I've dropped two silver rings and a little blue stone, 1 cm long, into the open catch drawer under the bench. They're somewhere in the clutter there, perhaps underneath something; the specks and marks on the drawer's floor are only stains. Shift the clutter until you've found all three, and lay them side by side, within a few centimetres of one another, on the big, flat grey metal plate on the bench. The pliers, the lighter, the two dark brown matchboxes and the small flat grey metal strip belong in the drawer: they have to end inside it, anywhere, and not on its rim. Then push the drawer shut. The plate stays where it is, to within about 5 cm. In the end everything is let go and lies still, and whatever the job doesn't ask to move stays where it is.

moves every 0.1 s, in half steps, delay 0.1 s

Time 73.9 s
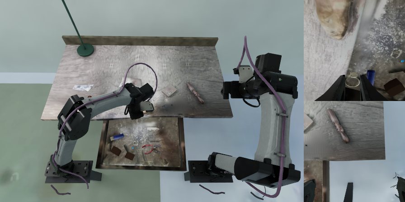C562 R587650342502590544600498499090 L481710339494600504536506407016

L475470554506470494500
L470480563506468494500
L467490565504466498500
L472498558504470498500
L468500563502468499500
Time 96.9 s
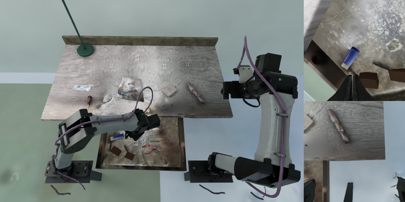C562 R587650342502590544600498499090 L474716315466592521567539436001

L514468454523514497500
L511470453523514497500
L512470442526518498500
L512470455522516495500
L511470453521516493500
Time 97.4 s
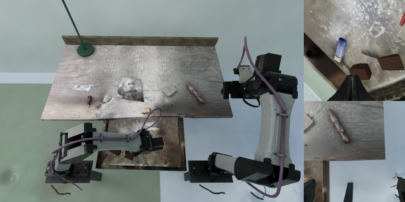C562 R587650342502590544600498499090 L476716302466588533556547432001

L512470450523518492500
L514470441526522493500
L513470457520516491500
L513472457520516491500
L510476456522516490500
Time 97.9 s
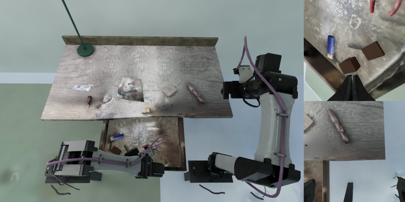C562 R587650342502590544600498499090 L479717287473584546544554428001

L513478443525522491500
L513486427526526493500
L513494432526524493500
L512498437528522492500
L512490464520514491500
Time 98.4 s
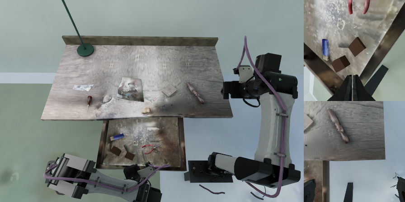C562 R587650342502590544600498499090 L481718271485579559533560427001

L517500468521512489500
L519516467522512486500
L520530462524514485500
L517548468523512483500
L521556484521506480500
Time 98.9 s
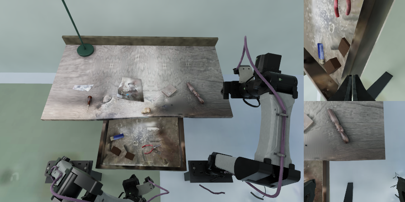C562 R587650342502590544600498499090 L482725261494572569526568431001

L523540501516500480500
L522538516512496484500
L523534522508494485500
L520524537505490488500
L517512552504486491500
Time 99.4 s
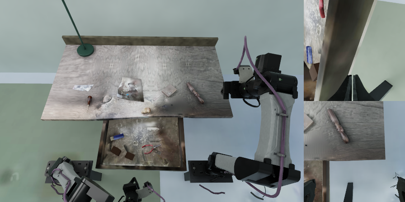C562 R587650342502590544600498499090 L482738260498568573529571435001

L514494565505488493500
L510488570506494494500
L507484580507500496500
L512478586505504497500
L519468574507506496500
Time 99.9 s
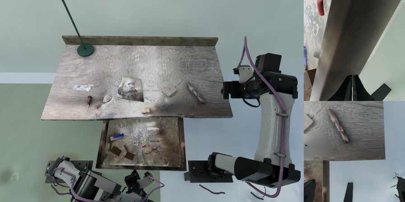C562 R587650342502590544600498499090 L482742269494570571535568436001

L517464600512502496500
L516462623519502497505
L513460636521500498505
L513458647526500498505
L512456650528500497505
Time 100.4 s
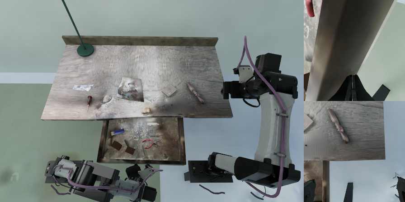C562 R587650342502590544600498499090 L483744279495575565535563431001

L511454644528502497505
L510450646530502497500
L509450649530502497500
L510448646532500496500
L509446649532498496500
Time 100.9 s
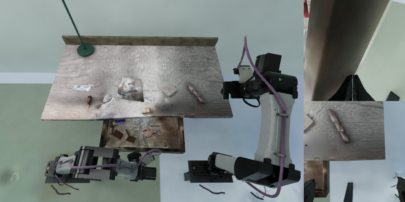C562 R587650342502590544600498499090 L483745295495577564533561429001

L510446651531498495500
L510444646531496495500
L510442651530494493500
L508442652530494493500
L508442647530492493500
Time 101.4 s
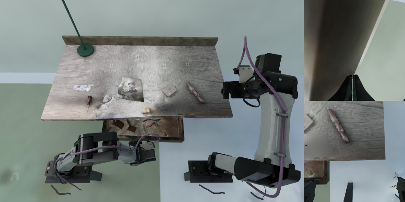C562 R587650342502590544600498499090 L484745312496577564530562428001

L508444652531492490500
L508444647531490490500
L509444645532490492500
L509444631532488492500
L509444622532486492500
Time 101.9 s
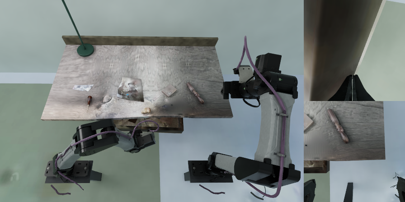C562 R587650342502590544600498499090 L484745325497577563528561426001

L509444615531486490500
L508444609530486488500
L509444606531484486500
L508444604531484486500
L509446602531484486500
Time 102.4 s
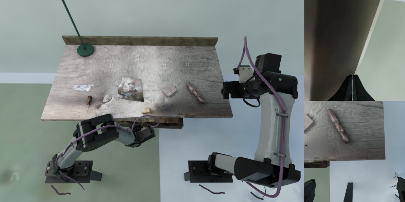C562 R587650342502590544600498499090 L484745332497577564526562426001

L509446602531482486500
L509446602531482486500
L508444600531482486500
L508440600532482483500
L508438600534480482500
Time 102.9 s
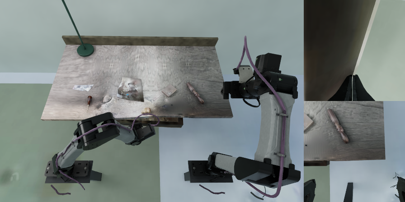C562 R587650342502590544600498499090 L484746334497578563524562425001

L508438600534478482500
L508436600534478482500
L508436600535478481500
L508436600535478481500
L508436600535478481500
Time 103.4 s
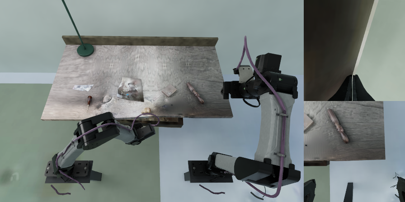C562 R587650342502590544600498499090 L484746334497578562523561424001

L508436600535478481500
L505446570528482485500
L504456541521488489500
L504460529518490491500
L501470502511494494500
L499478473504500498500
L499482464500504500500
L506454452499504498540
L514420450502500495540
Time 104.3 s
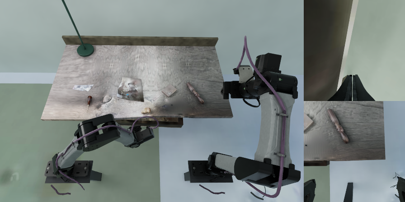C562 R587650342502590544600498499090 L481748329495579562520561423011

L518380452504496491540
L516360458506492490540
L504392478507490492539
L495432496507490496520
L495462507506492499505
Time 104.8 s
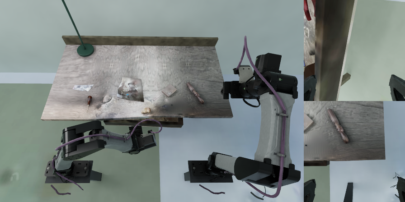C562 R587650342502590544600498499090 L484733319497579561521560423086

L499470512507494496500
L509468513508496494500
L512468514507496492500
L512468514507496492500
L512466514507498492500
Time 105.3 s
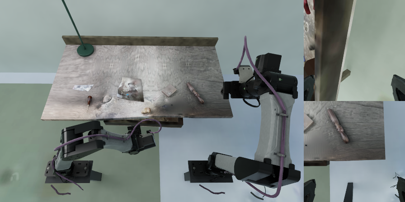C562 R587650342502590544600498499090 L482733319494580560521560423088

L514466513509498491500
L515466515509498491500
L515468515509498491500
L515466515509498491500
L514468513507498492500
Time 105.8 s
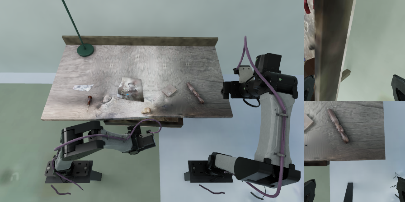C562 R587650342502590544600498499090 L482733319494580560521560423088

L512468514507498492500
L515466515509498491500
L515468515509498491500
L515466515509498491500
L514468513507498492500
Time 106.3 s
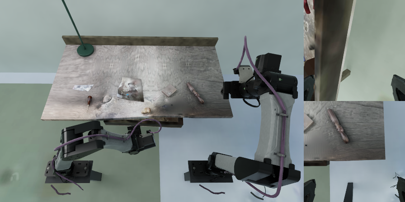C562 R587650342502590544600498499090 L482733319494580560521560423088

L514468513507498492500
L515468515509498491500
L514468513509498491500
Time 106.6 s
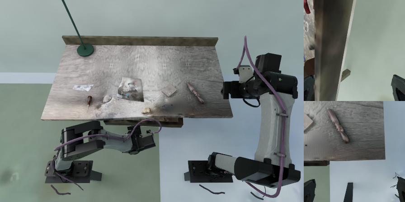C562 R587650342502590544600498499090 L482733319494580560521560423088

L515466515509498491500
L512468514507498492500
L512468514507498492500
L514468513507498492500
L514468513509498491500
L515468515509498491500
L515466515509498491500
L512468514507498492500
L512468514507498492500
L514468513507498492500
L514468513509498491500
L515468515509498491500
L515466515509498491500
L512468514507498492500
done
